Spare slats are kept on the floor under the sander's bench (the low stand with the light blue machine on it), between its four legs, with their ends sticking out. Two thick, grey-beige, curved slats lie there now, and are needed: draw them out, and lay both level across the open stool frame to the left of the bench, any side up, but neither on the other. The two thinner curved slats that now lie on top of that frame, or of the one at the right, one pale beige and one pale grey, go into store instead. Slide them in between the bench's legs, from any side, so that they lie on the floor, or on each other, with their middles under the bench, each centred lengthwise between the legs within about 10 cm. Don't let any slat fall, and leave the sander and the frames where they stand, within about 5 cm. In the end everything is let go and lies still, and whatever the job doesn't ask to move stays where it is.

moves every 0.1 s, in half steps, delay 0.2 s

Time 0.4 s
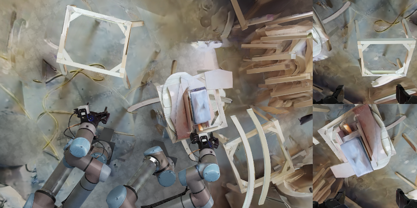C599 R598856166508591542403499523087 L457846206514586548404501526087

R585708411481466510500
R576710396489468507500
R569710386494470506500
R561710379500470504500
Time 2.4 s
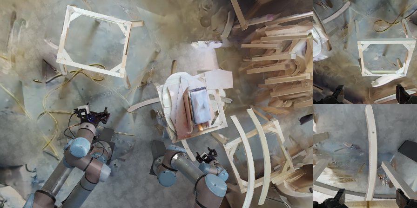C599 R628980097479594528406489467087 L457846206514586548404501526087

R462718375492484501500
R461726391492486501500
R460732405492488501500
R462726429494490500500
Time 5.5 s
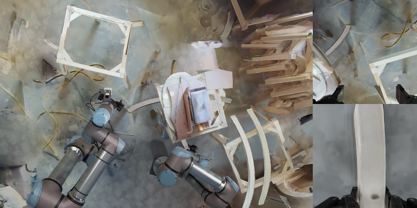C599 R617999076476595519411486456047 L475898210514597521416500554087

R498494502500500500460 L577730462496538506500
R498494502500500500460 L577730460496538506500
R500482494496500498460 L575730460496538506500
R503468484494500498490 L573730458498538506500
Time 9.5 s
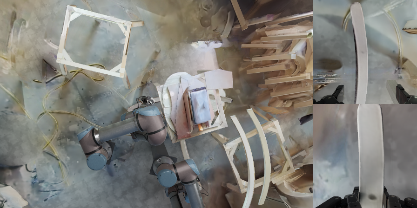C599 R634999009530592524417537459041 L531999181520597510473495596087

R510492453496498498490
R512492449
R512492445
R500500500500500500490
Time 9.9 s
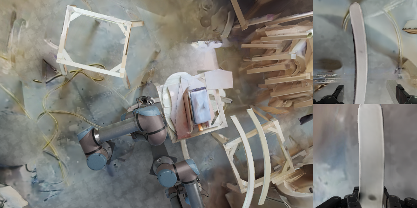C599 R635999006530592524417537459042 L531999181520597510473495596087

hold
R498500504
R498500506
R498500504
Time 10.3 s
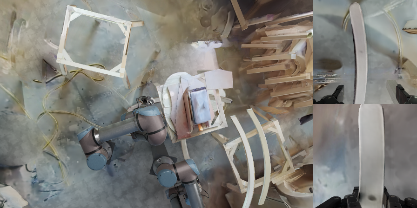C599 R635999005530592524417537458042 L531999181520597510473495596087

R498500504
R498500504
R498500504
R498500504
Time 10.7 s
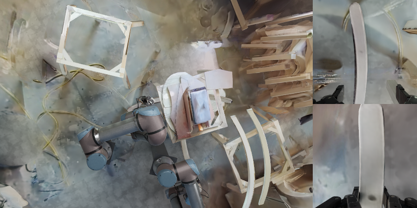C599 R635999005530592524417537458042 L530999181520597510473495596087

R498500504
R498500504
R498500504
R498500504
R498496502
R500492500
R502490494
R503486490
R504486480
R508488471
R509490465
R511492459
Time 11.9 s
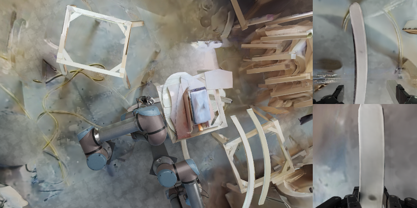C599 R635999005529592524417537459041 L530999181520597510473495596087

R511494457
R510494455
R509494461
R509494461
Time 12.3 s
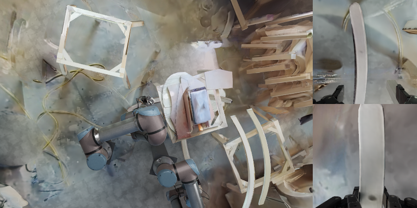C599 R636999001529592525417537459041 L530999181520597510473495596087

R500500500500500500490
hold
hold
hold
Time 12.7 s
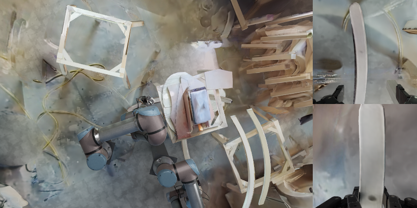C599 R636999000529592525417538459041 L530999181520597510473495596087

hold
hold
hold
hold
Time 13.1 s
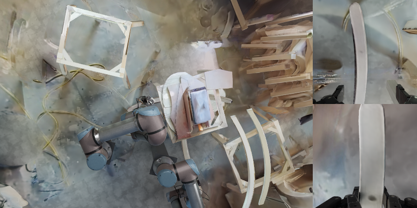C599 R636999000529592525417537459041 L530999181520597510473495596087

hold
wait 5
R500500500500500500540
R500500500500500500540
R500500500500500500540
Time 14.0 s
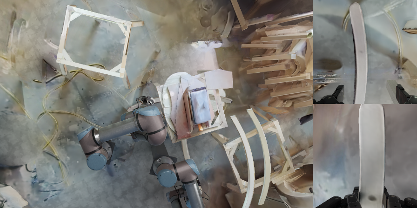C599 R636999000529592525417537459041 L530999181520597510473495596087

R500500500500500500540
R500482500500500504540
R498464502499500508525
R494436525499502518510
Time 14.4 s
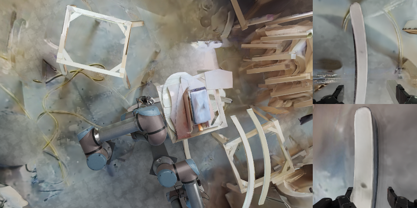C599 R636999000529592525417537459070 L530999181520597510473495596087

R489410543502502526506
R477398590507506536500
R468392631513510543500
R459402668520514547500
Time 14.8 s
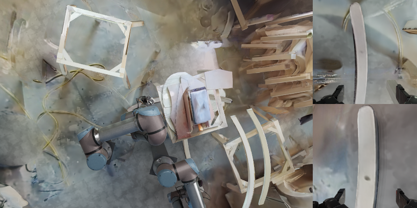C599 R635999003523594525415532459087 L530999181520597510473495596087

R453416694524518546500
R449434711528520544500
R445450721529522540500
R446466725531522534500
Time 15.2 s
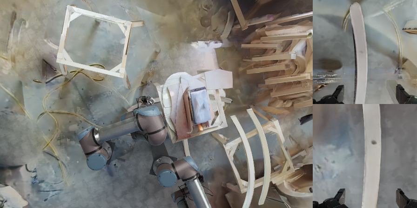C599 R631999022508594532408519466087 L530999181520597510473495596087

R446478727532522530500
R449492721530520524500
R451504717530520520500
R458508682523516514500
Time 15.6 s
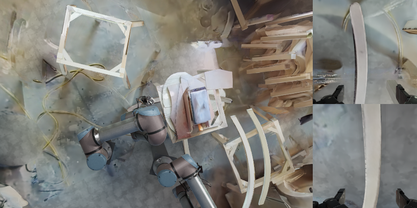C599 R624999049497590544403508476087 L530999181520597510473495596087

R466510649519512509500
R478508600512508505500
R487506561508504503500
R495502533
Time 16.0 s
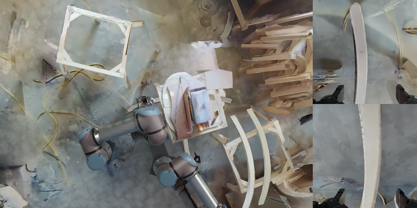C599 R619999071495584553401504484087 L530999181520597510473495596087

R497502514
R500500506
hold
hold
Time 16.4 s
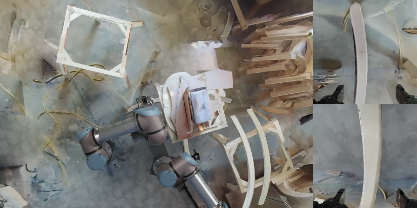C599 R618999077494583556401503485087 L530999181520597510473495596087

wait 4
R498518506 L504516500
R497534514 L508532497
R496572526 L518568497500502500500
R495606535498502500500 L528598494
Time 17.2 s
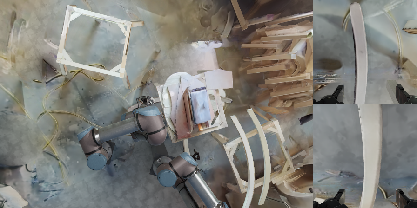C599 R618999078494583556401503485087 L531999181520597510473495596087

R495622535 L538626495502504500500
R495628533 L542646497
R494612527500500500460 L544656498
R496596520500500500460 L542662501
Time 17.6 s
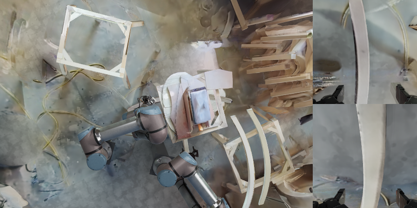C599 R617999081495583555401503486087 L534999181520597510474495596087

R495566514500500500460 L534650503
R497542508 L528636504
R498522506500500500460 L520610502500502500460
R498512502500500500460 L514590501500502500460
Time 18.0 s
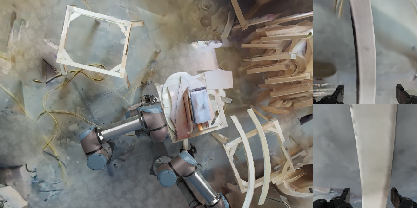C599 R617999083495583555401503486066 L539999181520597511474495597087

R502506502500500498460 L508562501500502500460
R500502500500500498460 L504538500
R496496496500500498460 L500522500500500500460
R494494498500500500460 L500510498500500500460
